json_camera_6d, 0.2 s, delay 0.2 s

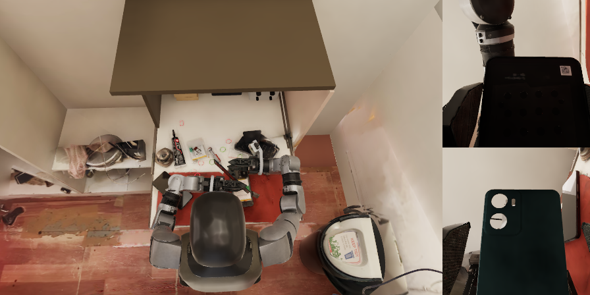R 34 60 916, -100 -4 0, -1 25 97, 82. L 71 140 896, 100 7 0, -2 25 97, 74. Camera 990, 1 -43 -90
{"right": {"position": [0.034, 0.060, 0.916], "rotation": [0.033, -0.968, 0.251, -0.013, 0.250, 0.968], "gripper": 0.082}, "left": {"position": [0.071, 0.140, 0.896], "rotation": [-0.063, 0.967, -0.248, -0.020, 0.247, 0.969], "gripper": 0.074}}

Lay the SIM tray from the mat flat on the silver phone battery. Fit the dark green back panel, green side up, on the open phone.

{"right": {"position": [0.015, 0.061, 0.915], "rotation": [0.045, -0.968, 0.246, -0.001, 0.247, 0.969], "gripper": 0.082}, "left": {"position": [0.071, 0.140, 0.896], "rotation": [-0.063, 0.967, -0.247, -0.018, 0.247, 0.969], "gripper": 0.062}}
